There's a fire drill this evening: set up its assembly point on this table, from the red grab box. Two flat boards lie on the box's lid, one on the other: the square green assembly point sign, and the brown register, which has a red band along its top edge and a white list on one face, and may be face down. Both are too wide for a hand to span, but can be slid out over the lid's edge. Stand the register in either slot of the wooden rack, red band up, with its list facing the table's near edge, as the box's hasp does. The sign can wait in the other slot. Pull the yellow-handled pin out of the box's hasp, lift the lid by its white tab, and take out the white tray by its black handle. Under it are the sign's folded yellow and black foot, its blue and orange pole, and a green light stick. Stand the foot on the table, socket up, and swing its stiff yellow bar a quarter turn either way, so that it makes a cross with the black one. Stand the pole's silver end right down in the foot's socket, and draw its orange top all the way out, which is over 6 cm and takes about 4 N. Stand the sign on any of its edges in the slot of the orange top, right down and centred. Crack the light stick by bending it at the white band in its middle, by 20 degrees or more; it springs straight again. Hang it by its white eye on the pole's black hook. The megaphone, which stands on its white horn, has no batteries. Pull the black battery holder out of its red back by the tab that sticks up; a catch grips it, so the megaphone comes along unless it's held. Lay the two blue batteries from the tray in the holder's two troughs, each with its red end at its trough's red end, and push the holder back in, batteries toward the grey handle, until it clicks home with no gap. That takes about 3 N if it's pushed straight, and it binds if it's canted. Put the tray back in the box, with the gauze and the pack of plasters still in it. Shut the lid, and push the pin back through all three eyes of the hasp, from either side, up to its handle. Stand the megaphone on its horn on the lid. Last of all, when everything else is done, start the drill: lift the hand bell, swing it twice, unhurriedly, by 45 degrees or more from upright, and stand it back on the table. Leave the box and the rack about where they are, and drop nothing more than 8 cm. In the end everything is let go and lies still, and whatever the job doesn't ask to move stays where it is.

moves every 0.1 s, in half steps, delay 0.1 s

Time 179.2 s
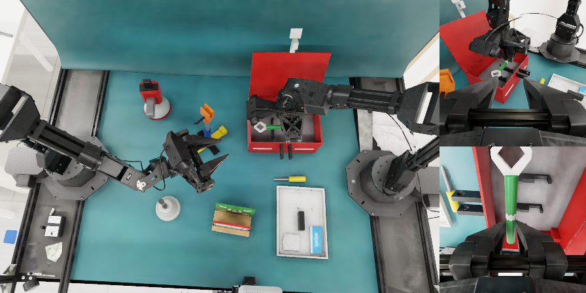C570 R554715347514599490496511599011 L504685319587522544545500411033

R444456474452484562490
R442468470452486564490
R437474466457488567490
R437480462459488569490
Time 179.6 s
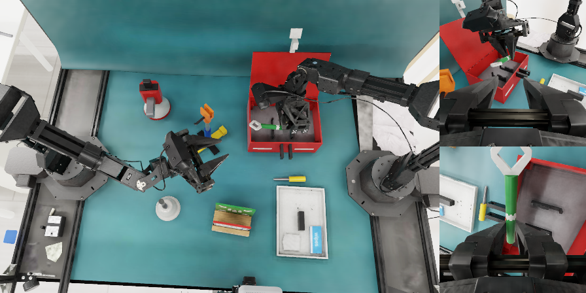C570 R544711342481590461476534591011 L504685319587522544545500411033

R433480465465492573490
R433478463467496576490
R429472463475502578490
R425468461480506580490
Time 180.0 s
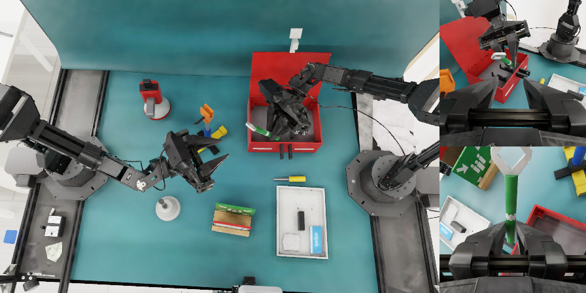C570 R533708335448565444454534582011 L504685319587522544545500411033

R421468459490512579490
R417466458498518580490
R417468456507520568490
R417472456510522555490
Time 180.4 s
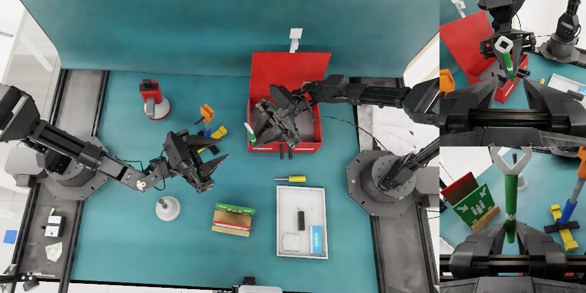C570 R520703328420533449449509586011 L504685319587522544545500411033

R431482467504516534490
R446490476499510516490
R463494491498506506490
R470490496
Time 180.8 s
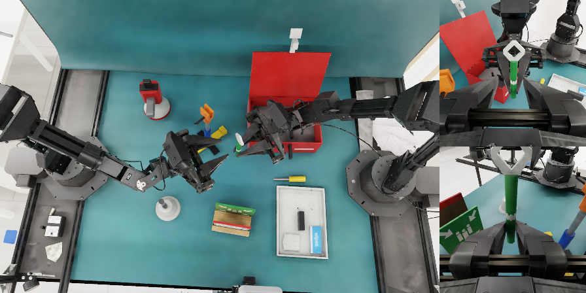C570 R511703322413524456455501589011 L504685319587522544545500411033

R478486498
R484484501
R488484501
R490484503
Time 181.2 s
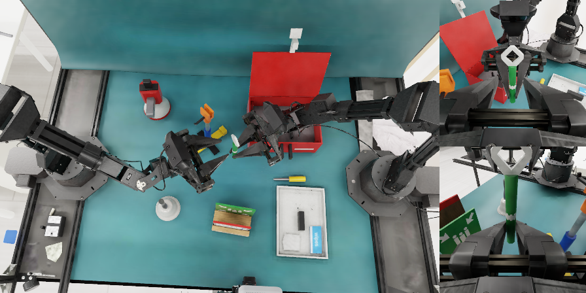C570 R509703322413524456455501589011 L504685319587522544545500411033

R490484503
R490484503
R492488501
R496492498
hold
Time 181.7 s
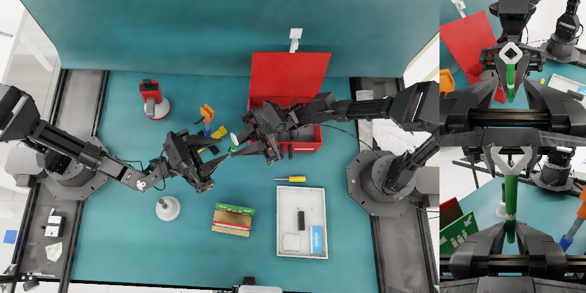C570 R508701322413522457455500589011 L504685319587522544545500411033

hold
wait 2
L513504509
L525508514
L536510524
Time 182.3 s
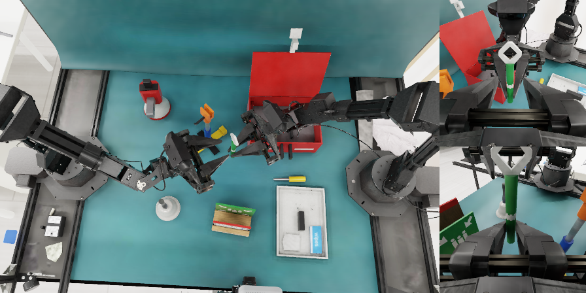C570 R508701322413522456455499589011 L505685319588522543544500410033

L540512531
L532508528
L523504520
L515502513
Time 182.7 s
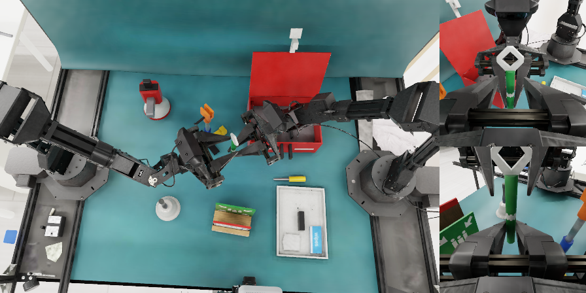C570 R508701322413522456455499589011 L510687322587523543544500410033

L509500509
L505500508
L505500510
L505500510500498498468
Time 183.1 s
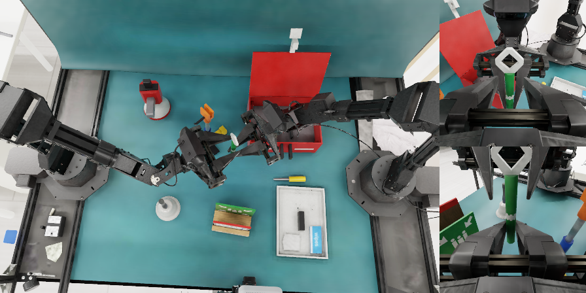C570 R508701322413522456455499589011 L511687322588523543544500410033

L505498508500498498468
L503500508500498500483
L502500504500500500490
L500500504500500500490
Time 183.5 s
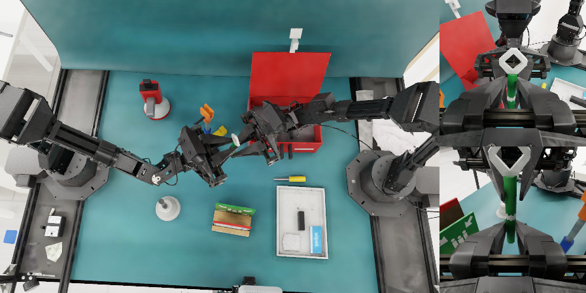C570 R508701322413522456455499589011 L512687323587522543544500410011

L500500502500500500490
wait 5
R502498498487498493490 L502500498512498505490
R504498496475498488490 L502500494523498512490
R503498492471498486490 L503500490529498516490
R503500490469498484490 L501502486529498516490
R503502492475498488490 L501504486523498512490
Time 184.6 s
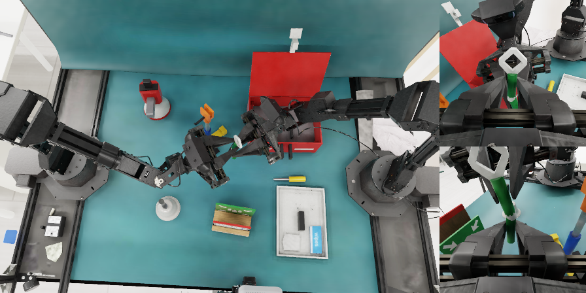C570 R509701321414522453456518588011 L512687323585522547544519412011

R504504494483498491490 L499504488517498509490
R502504498490500495490 L497502492510500505490
R498504496494500496490 L500500494
R498504498 L498502494
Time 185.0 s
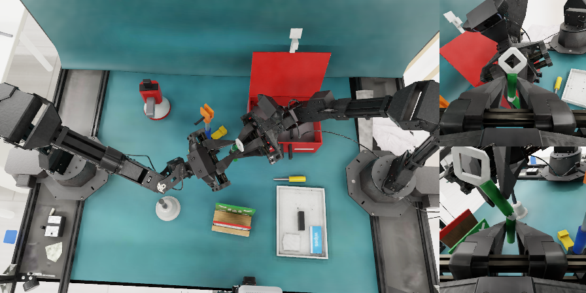C570 R509701321415521451457526586011 L513687322584521549544527414011

R498502496 L498502494
L498500494
L500500494
L498502496
L500500496
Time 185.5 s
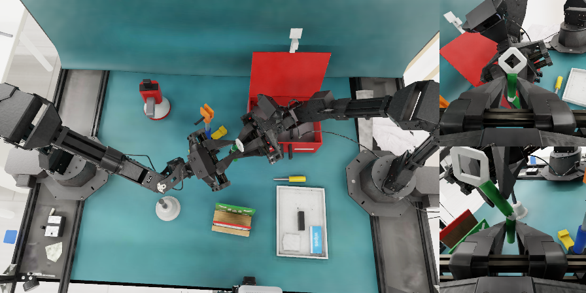C570 R509701321415521451457526586011 L513687322584521549543527414011

L500502494
L500500496
hold
hold
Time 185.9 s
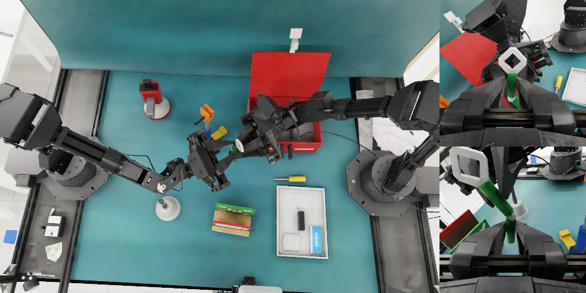C570 R509701320415521451456526586011 L513687322584521549543526414011

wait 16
R502498502512500505490 L494496502487502493490
R504496502525500512490 L489494509475502488490
R504494506531500516490 L487492511469502484490
R505494510533502518490 L487494513467500484490
R506498506525502512490 L489498511475500488490
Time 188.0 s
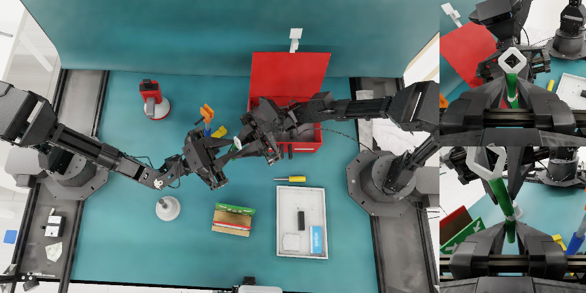C570 R508701321414521454455509589011 L512687323587522545544509411011

R506500504519502509490 L490500507481500491490
R508500501510500505490 L492500503490500497490
R508500501506500502490 L492500505
R506502504 L496502502
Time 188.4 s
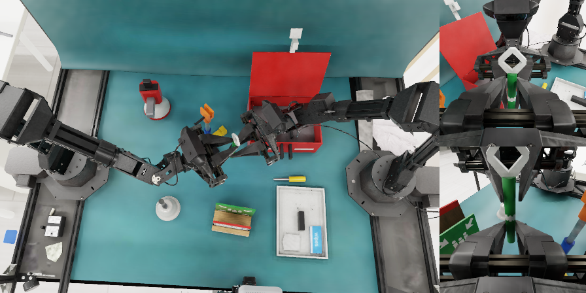C570 R508701322413522456455501589011 L511687323587522543544502410011

R502506504 L502502500
R502502504502500500524
R504502504502500500524
R502502504502500500518
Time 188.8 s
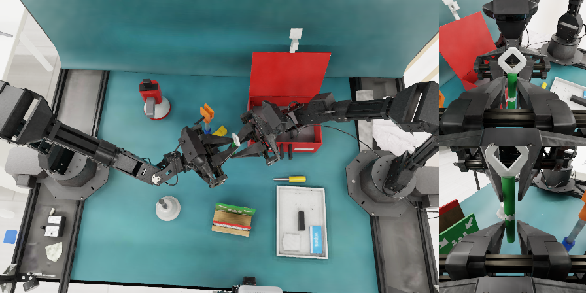C570 R508701322413522456455501589032 L512687323588522543544502410011

R504502504
R502502504 L498504504
R502500504 L498504502
hold
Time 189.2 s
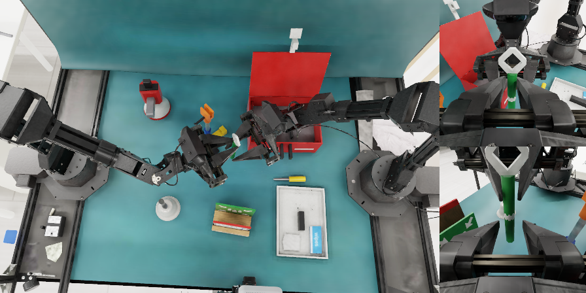C570 R508701322413522456455501589034 L512687323588522543544500410011

R535492514
R568482523502498500500
R598504493508482477500 L471494492
R611532454513464455500 L443490484498498500490
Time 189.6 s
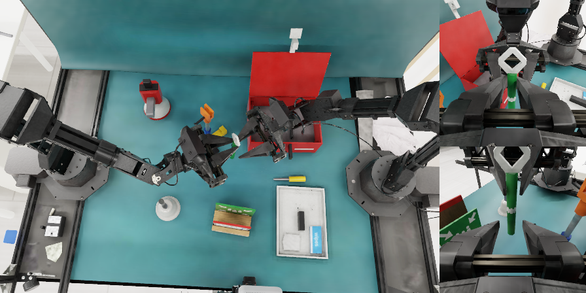C570 R516700324415526454452500588034 L511687323587523544545500411011

R605550420526452442500 L408506497498488496490
R598554409536448439500 L387532512496478496490
R592556409544446445500 L378554535498470496490
R584552416551446450500 L379560545502468498490
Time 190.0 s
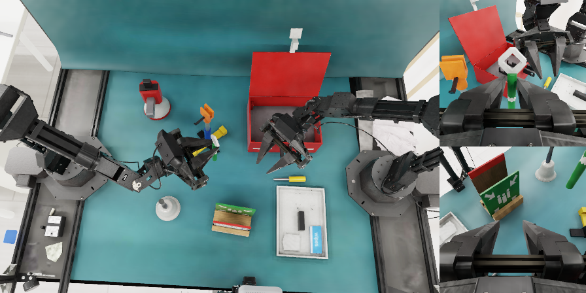C570 R534709309448561440429509570034 L494691324582522553555495417011

R579548424557448458500 L395562552508472501490
R573544427562446466500 L413562550512478503490
R573546431564442475500 L461540543510488503490
R576546435565440479500 L502520534508496503490
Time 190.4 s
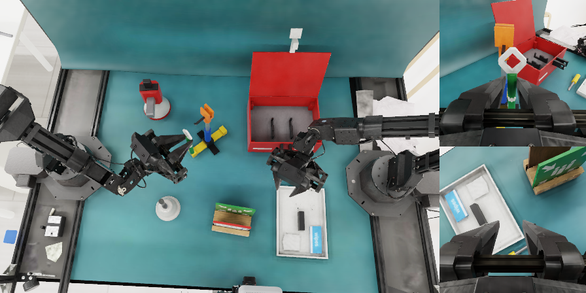C570 R548717295486588456412509546034 L480699332574519565566497425011

R570544439565440489500 L516510529
R566542441564438497500 L514508525
R549556452550448500500 L507504512
R532568466536460501500 L502502506
